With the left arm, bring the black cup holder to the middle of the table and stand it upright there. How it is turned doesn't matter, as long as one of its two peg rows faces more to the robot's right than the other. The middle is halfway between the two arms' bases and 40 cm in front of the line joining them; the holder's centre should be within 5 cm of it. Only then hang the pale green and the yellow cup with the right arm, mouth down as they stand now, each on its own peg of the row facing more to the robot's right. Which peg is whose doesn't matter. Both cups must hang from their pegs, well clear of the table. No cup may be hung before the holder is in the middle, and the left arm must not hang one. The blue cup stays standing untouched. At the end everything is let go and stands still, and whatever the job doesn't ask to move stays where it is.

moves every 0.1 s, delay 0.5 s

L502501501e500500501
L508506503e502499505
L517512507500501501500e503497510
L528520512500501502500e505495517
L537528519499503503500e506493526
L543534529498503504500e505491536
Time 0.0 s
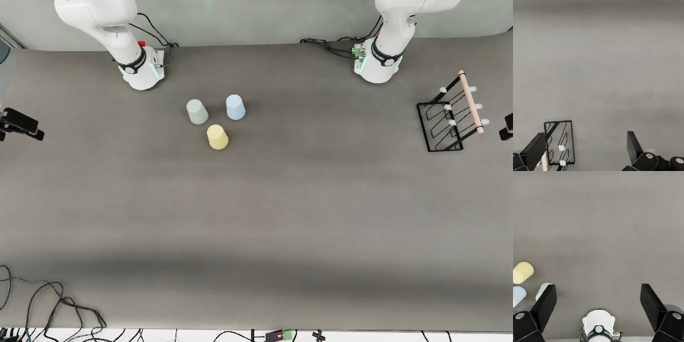C569 R364626321499600506400499502088e363566436 L629617309502600501400502504089e626567426

L546540539497503505500e502490545
L547545550497503506500e498489552
L546550559496502505500e492490556
L544555566496502504500e485492557
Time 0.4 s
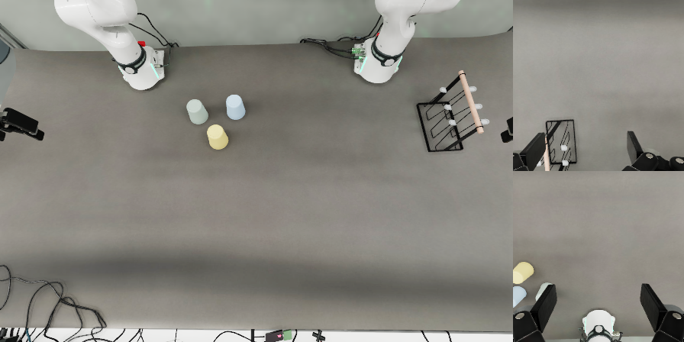C569 R364626321499600506400499502088e363566436 L638624311502600502400502504089e628566429

L540559572496501503500e478495556
L537562577496501502500e471497553
L533563581496500500500e465500549
L530563583496499499500e460502545
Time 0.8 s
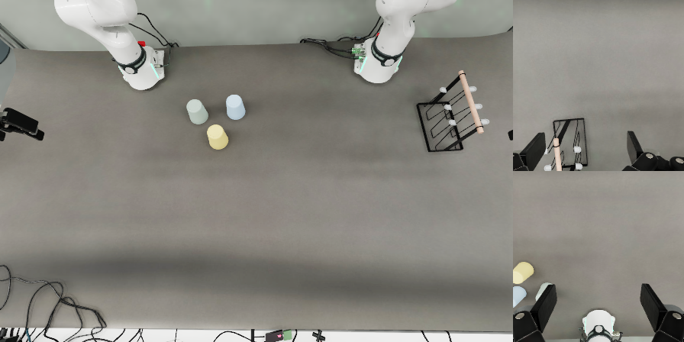C569 R364626321499600506400499502088e363566436 L655638322498600502400498506089e628564438

L525560584497498498500e457504539
L520556583497498497500e455506534
L515550578498498497500e455508528
L510543571498498496500e457509523
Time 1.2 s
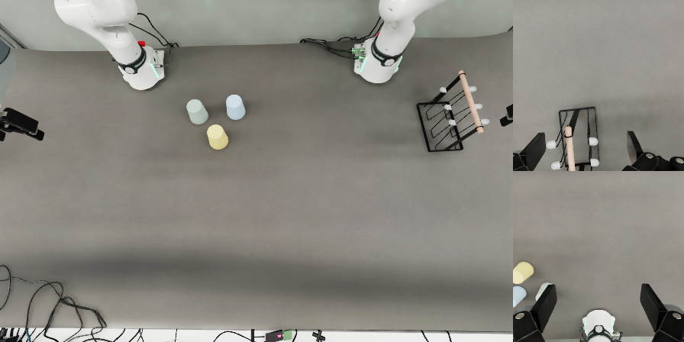C569 R364626321499600506400499502088e363566436 L669656340496600501400496506089e625563447

L507535561498498496500e460509518
L503526547498498496500e465509514
L501515532498499497500e472507511
L499505517498500497500e479506509
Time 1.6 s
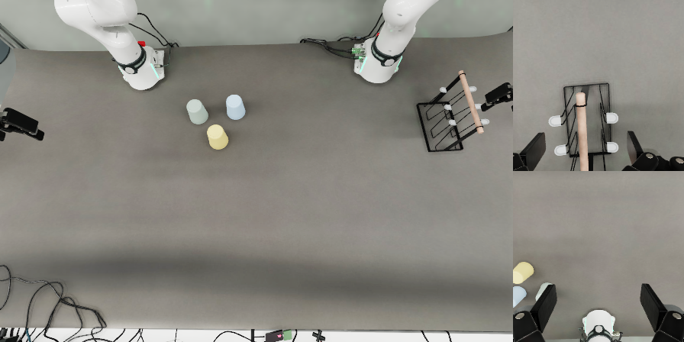C569 R364626321499600506400499502088e363566436 L679677368496600502400496502089e616564456

L498498506497501498500
L498495500497501498500
L498495499497501498500
L498495499497501498500
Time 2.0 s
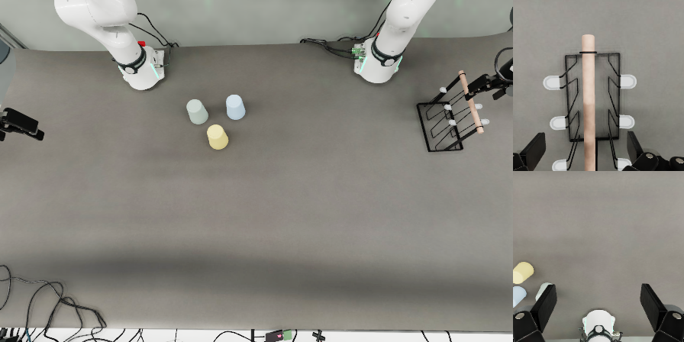C569 R364626321499600506400499502088e363566436 L681687381498600502400498500089e610565458

L498496499497501499500
L498496501
L499497502
L500498502
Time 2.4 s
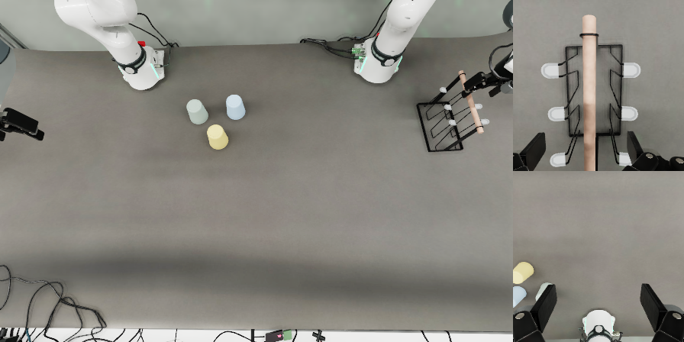C569 R364626321499600506400499502088e363566436 L681687383499600502400499500089e608566459

hold
hold
hold
L500502498
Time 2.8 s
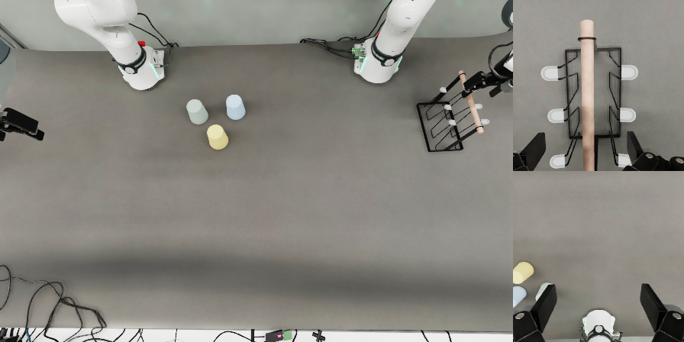C569 R364626321499600506400499502088e363566436 L680686383500600500400500500089e606566460

L500502498
L500502498
L500502499
hold
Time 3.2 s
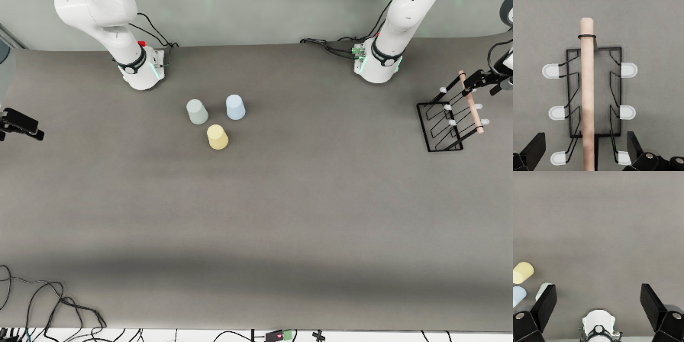C569 R364626321499600506400499502088e363566436 L680686383500600499400500501089e605566461

hold
L500509498501500500484
L500516498501500500484
L500521498501500500472
L500523499501499501486
L500519499501499501483
L500515499500499501494
L500509499500499501493
L500506499
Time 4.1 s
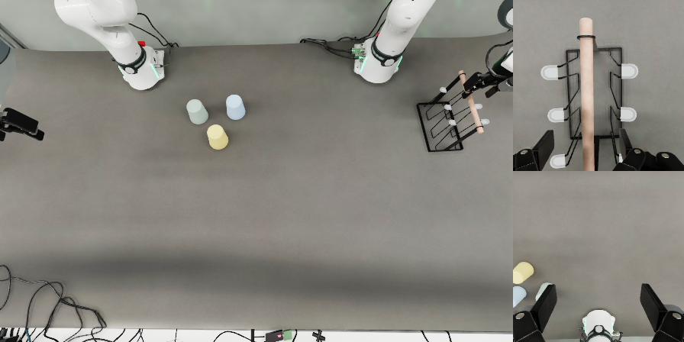C569 R364626321499600506400499502088e363566436 L680689383501600500400501501072e606566460

L500503499
hold
L500501500500499500460
L500501500500499500460
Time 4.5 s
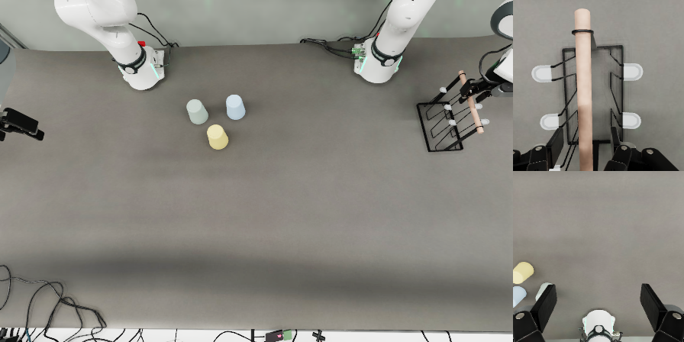C569 R364626321499600506400499502088e363566436 L680694383500600500400500501055e609565457

L500501500500499500460
L500501500500499500463
L500501500500500500478
L500501500501500500485
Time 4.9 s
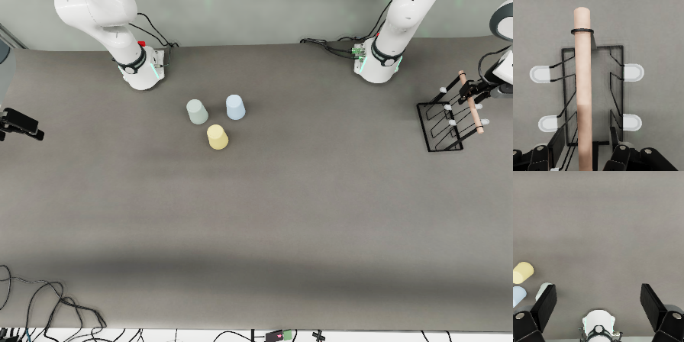C569 R364626321499600506400499502088e363566436 L680694383500600500400500501045e610565457

L500501500501500500485
L500501500501500500485
hold
hold
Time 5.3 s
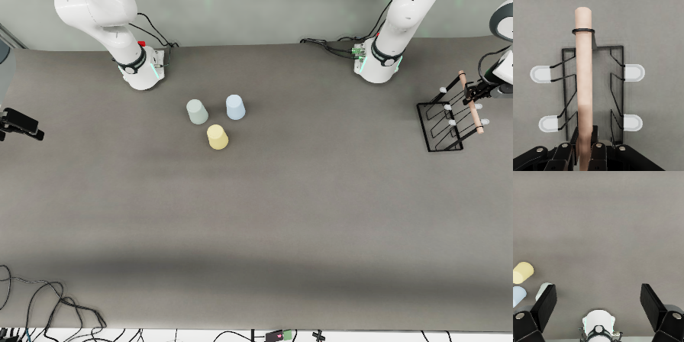C569 R364626321499600506400499502088e363566436 L680694383500600500400500501016e610565457

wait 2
L500493500
L500486500
L500470500
L500454500
L502440499
L503430501
L504427504498499497490
L503427507498499496490
L503444508499499497490
L503461509499499497490
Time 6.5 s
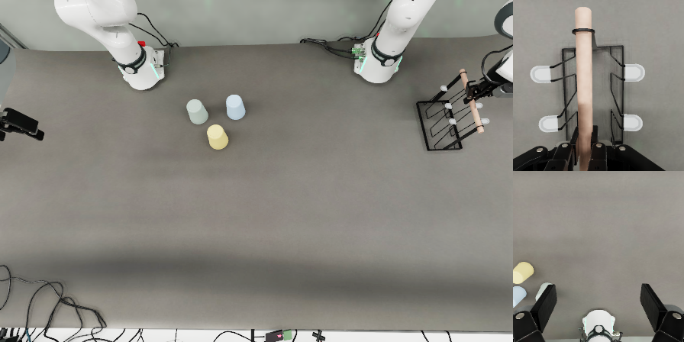C569 R364626321499600506400499502088e363566436 L679687381497600502400497501016e607566459

L503476510
L503484510
L503485509
L503485509
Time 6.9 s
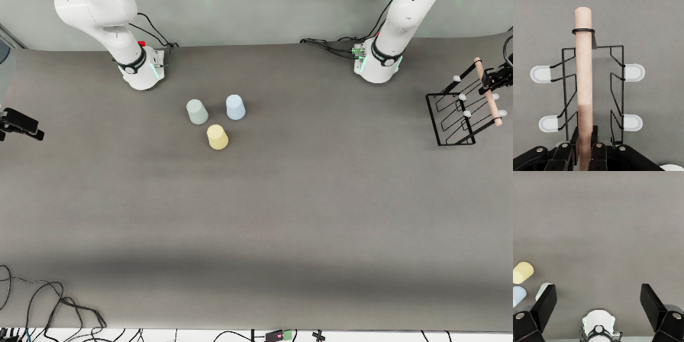C569 R364626321499600506400499502088e363566436 L679673380498600500400498501016e603567462

L502485507
L501487505
L499492502
L498497500
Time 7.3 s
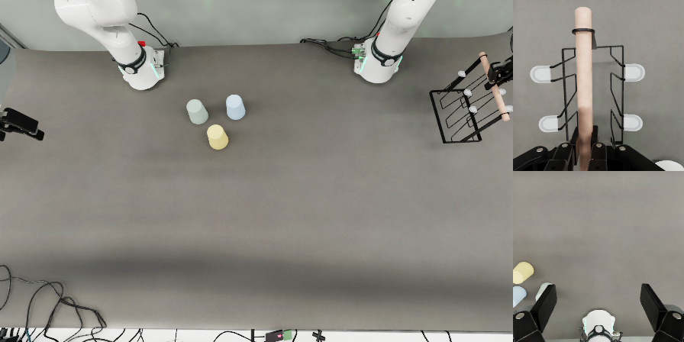C569 R364626321499600506400499502088e363566436 L680671381498600500400498501016e600568464

L498501499
L498504498
L499505499
L500505500
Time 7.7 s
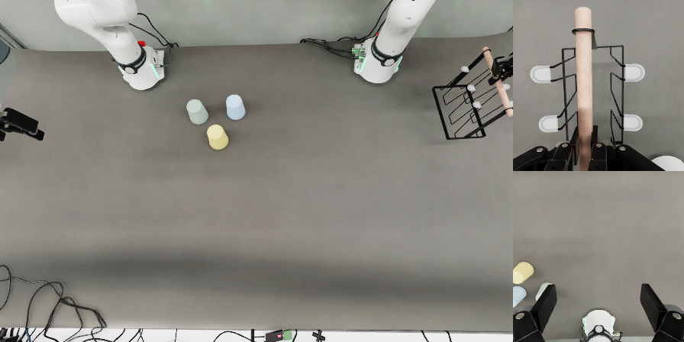C569 R364626321499600506400499502088e363566436 L681667383500600500400500500016e599569466

L501504500
L501503499
L502502498
L502501498
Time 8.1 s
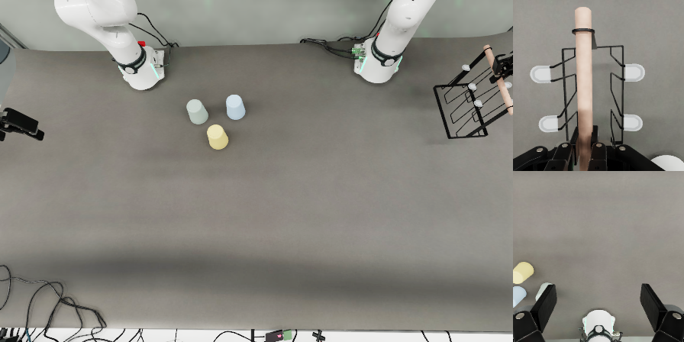C569 R364626321499600506400499502088e363566436 L680666383501600500400501500016e598570467

L502501497
R506505504500503500500 L491501487
R512509507500506500500 L479501477
R518513510500509500500 L469500468
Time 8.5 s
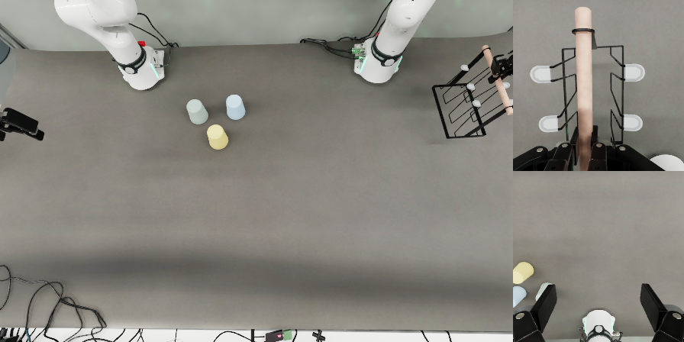C569 R364626321499600506400499502088e363566436 L680667383500600500400500500016e598570467

R517510509499507500500 L474500472
R519509511498507500500 L471498470
R519509514498509500500 L468498467
R521510517497510500500 L463498463498499502490
R517506515497508500500 L471498470498499502490
R517507516498508499500 L468498470498499503490
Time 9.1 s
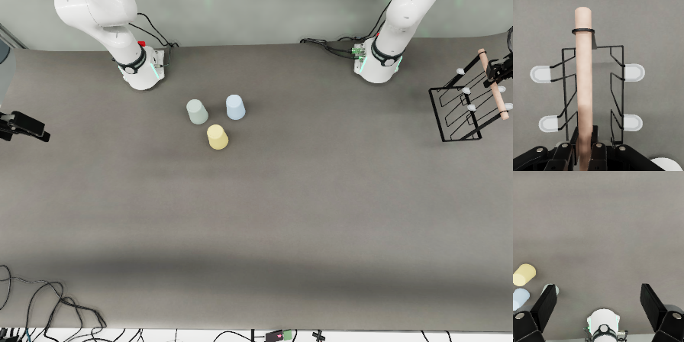C569 R367630322499600507400498508088e364566437 L674667378502600502400502501016e599570467

R518508516498509499500 L465499470498499503490
R521510517498510499500 L460499467498499503490
R524512518497511499500 L455499467498499503490
R526513519497511499500 L452499467498499503490
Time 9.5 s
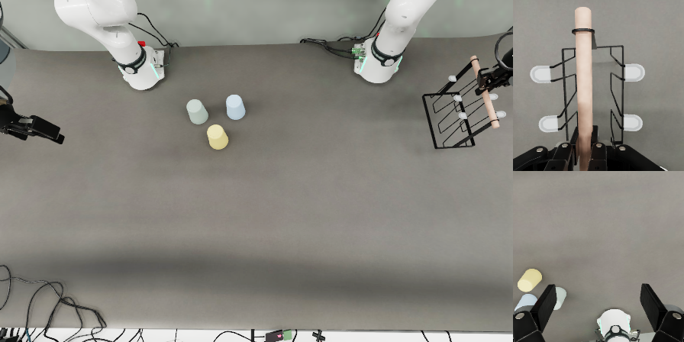C569 R372633324498600507401497516088e364565438 L665667371503600502400503501016e599570467

R525512519497511499500 L453499469498499503490
R525512519498511498500 L453499472498499503490
R525512519498511498500 L452499473498499503490
R524511518498511498500 L452499475498499503490
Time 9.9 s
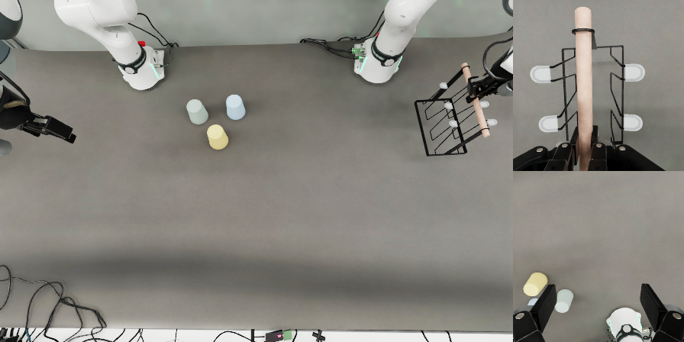C569 R376637327498600507403496524088e365565441 L656667365503600502400503501016e599569467

R524512518498511498500 L450499477499499503490
R524512519498512498500 L449499479499499504490
R523511518497511499500 L449499481499499504490
R523511519497511499500 L448500484499499504490
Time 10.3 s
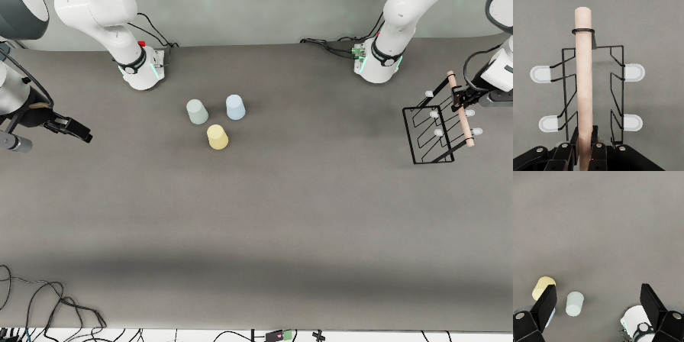C569 R383641330498600506406496534088e366564444 L643667358503600501400503501016e599569466

R524511519497511499500 L447500486499499504490
R524511519498512498500 L446500488500499504490
R523511519498512498500 L445499490500499504490
R523511518498511498500 L445499492500499504490
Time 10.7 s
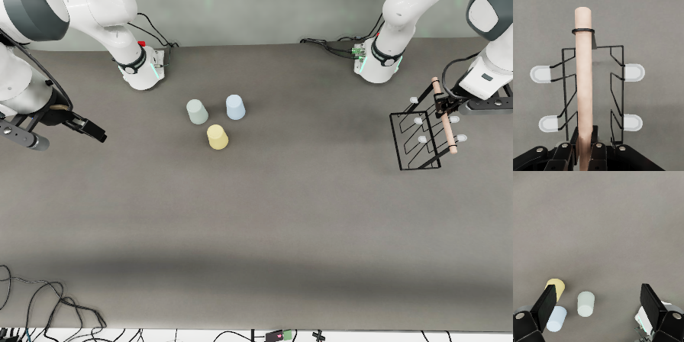C569 R390647334498600506411496545088e366564447 L628667353504600500400504501016e599569466

R523511518498511498500 L444499494500499504490
R523511518497511498500 L444500496501499504490
R523511518497511499500 L443500498501499504490
R522511518498512499500 L443500499501499505490
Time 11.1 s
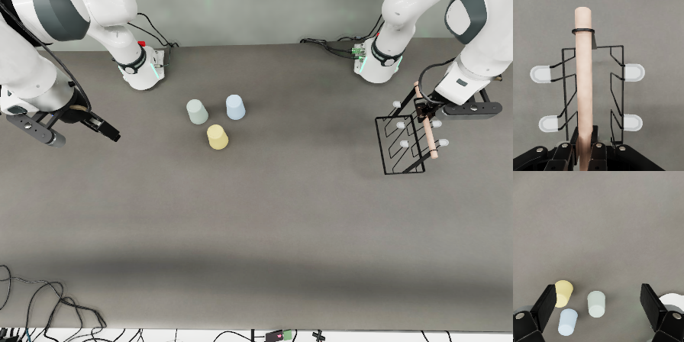C569 R396651338499600506416496554088e367564449 L614667350504600500400504502016e598570466

R517506515498509499500 L457500500501499505490
R517506514498509498500 L458499501502499505490
R518507514498509498500 L455500501502499504490
R520509516498510498500 L448500501502499504490
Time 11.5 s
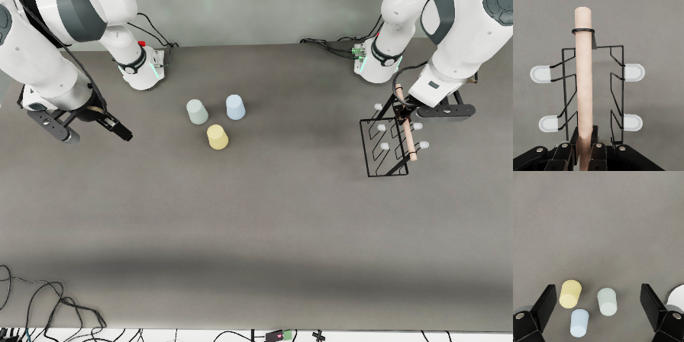C569 R402656341499600505422496563088e368564450 L599667349504600499400504502016e597570467

R516506514498508498500 L457500501502499505490
R517506515498508499500 L455500501502499505490
R517507515498509499500 L454500501503499505490
R520508516497511498500 L448500501503498505490
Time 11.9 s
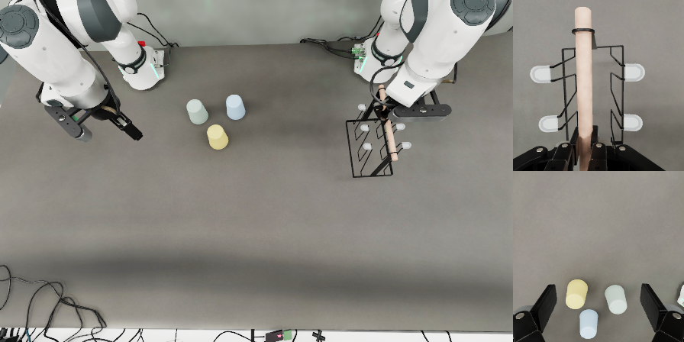C569 R406659344499600505427496568088e368564451 L590667349504600498400504502016e597570467

R516506514497508498500 L457500501503499505490
R516506515498508498500 L456500501503499504490
R517507515498509499500 L456500500503499504490
R520508516498511499500 L451500500503498504490
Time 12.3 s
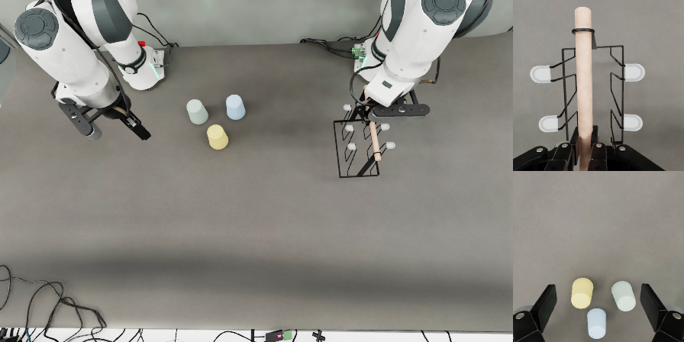C569 R411662346499600505433496574088e369564452 L578667350504600497400504502016e597570466

R516506514498508499500 L462500499503499503490
R517507514498508498500 L461500498503499503490
R517508514498509498500 L459500497502499503490
R520510514498511498500 L454500497502499502490
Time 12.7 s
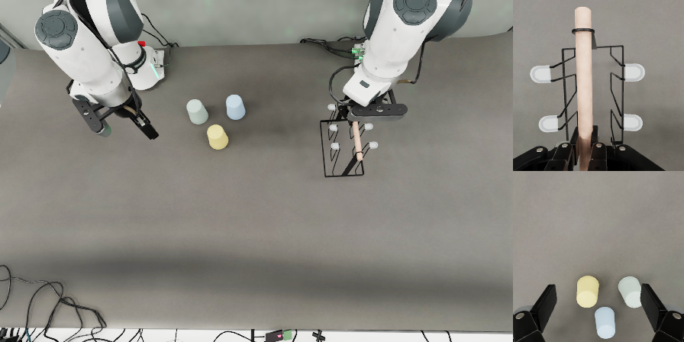C569 R416666350499600504440496580088e370564452 L564667351503600498400503502016e596570464

R516507512498509498500 L464499497
R517508513499509499500 L463498496
R518509513499509499500 L461498495
R521511514499510498500 L456499495
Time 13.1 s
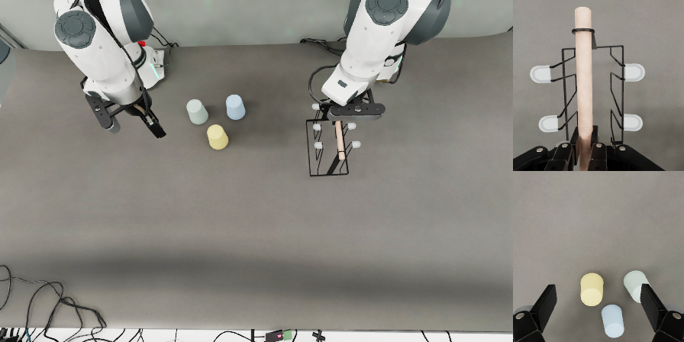C569 R420669352499600503445497583088e370564452 L553667351502600498400502501016e596570461

R518509511499508498500 L465498496502500502490
R519510511499508498500 L463497496502500503490
R520512511499509498500 L461497497502500502490
R523514512500511498500 L456497498
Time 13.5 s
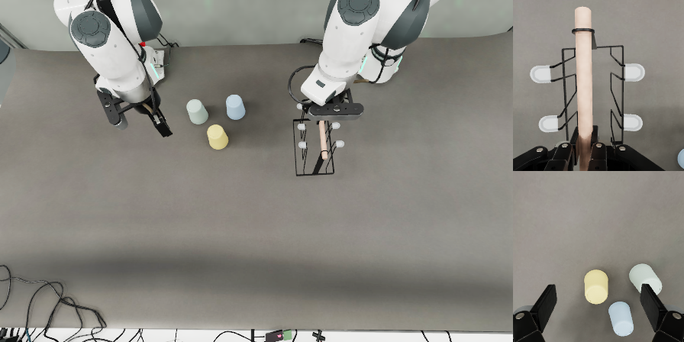C569 R424672355499600503452497588088e371564453 L542667352502600498400502501016e594570457

R519512510500508498500 L466498499
R520512510500508498500 L465498500503499501490
R521513510500509498500 L462500499503499500490
R523515512500511498500 L455502498502498500490
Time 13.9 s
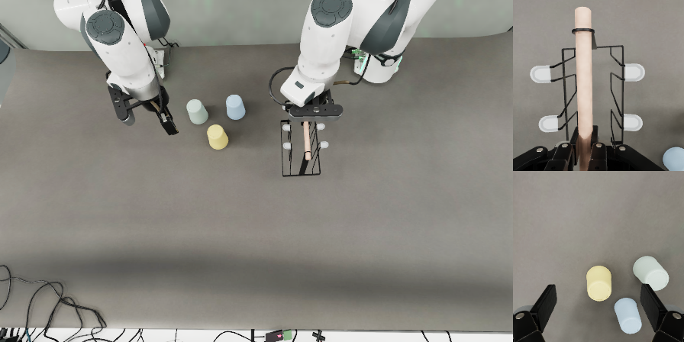C569 R429675358499600501459498591088e372564453 L530668352501600498400501501016e592571452

R519512510500508499500 L464505497
R521514511500509499500 L463510496
R523515512500510499500 L460514496502499498490
R522514511500510499500 L462513496
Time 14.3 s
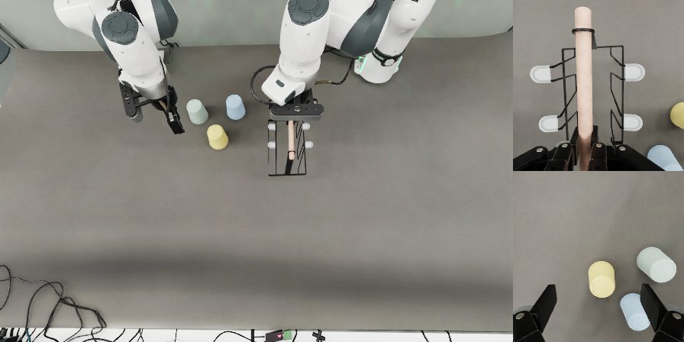C569 R434679361499600501468499595088e373564452 L518665353499600499400499503016e587573449

R525518513499511499500 L464519495
R528521514499513499500 L466525495
R528525515499515500500 L471533495
R527528515499515500500 L476539495503498500490
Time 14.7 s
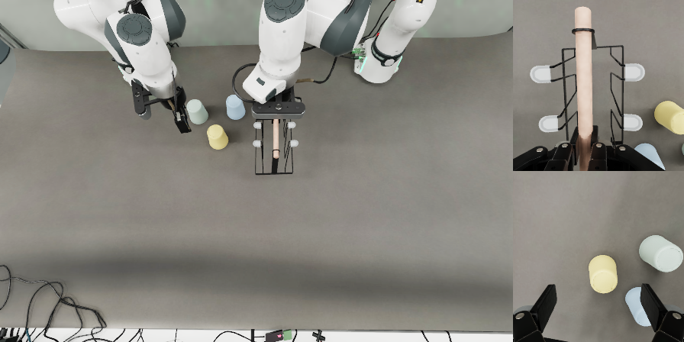C569 R438682364499600501476499597088e374565450 L508666353499600498400499502016e581577449

R522532511499512501500 L484544495503498500490
R519535508499510501500 L489547494
R514536505499506500500 L492547492
R511535503499503500500 L494544492
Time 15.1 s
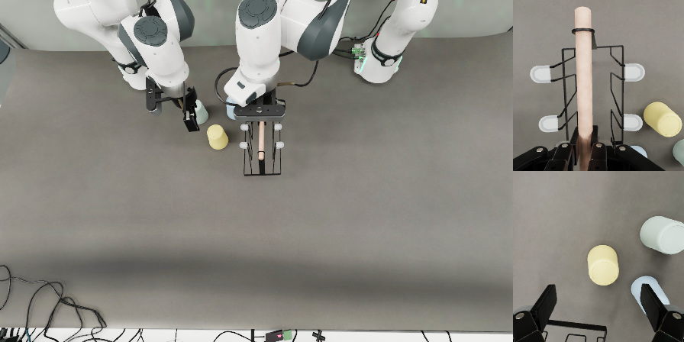C569 R446687368501600501488499599088e376565447 L498670353500600498400500503016e573583448

R508530502 L496538493502500503490
R506525501 L498529494502500503490
R504521501 L499520495502501503490
R503517500 L499514495502501503490
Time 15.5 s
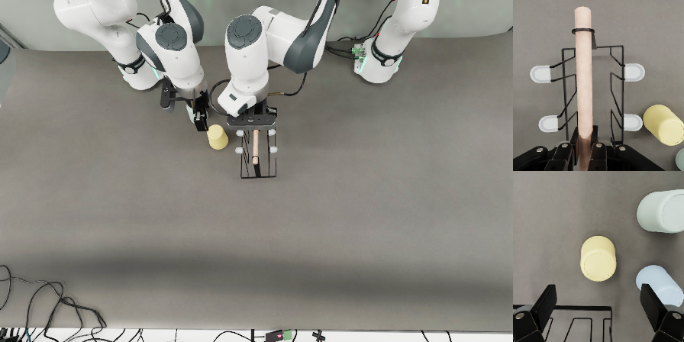C569 R452698372500600501500499600088e378566439 L495683354503600499400503501016e566589447

R502514500 L499512495503501504490
R501512499 L499512496503501504490
R501512499 L499512496503501504490
R501512499 L500513496503501504490
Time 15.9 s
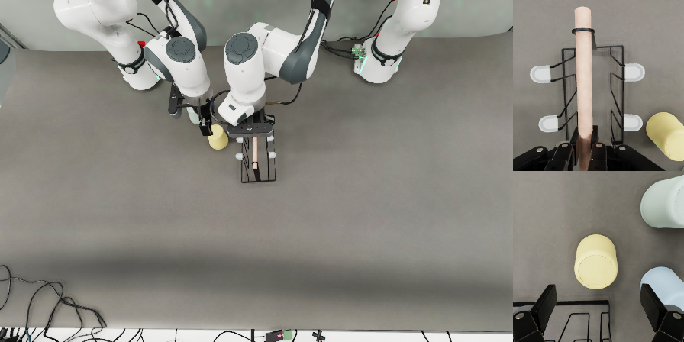C569 R453705372500600502501498600088e380568433 L494689353504600498400504500016e564592447

R501510499 L499513496503501503490
R501507499 L499514496503501503490
R500504499 L499515496503501503490
R500502499 L499514495503501503490
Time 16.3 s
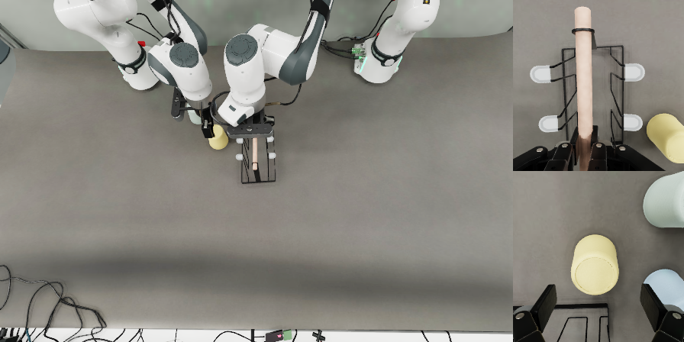C569 R454708373500600502501498600088e380569430 L494690353503600498400503500016e564593447

L499514495503501503490
L499513495503501504490
L499512495502501504490
L499511495502501504490
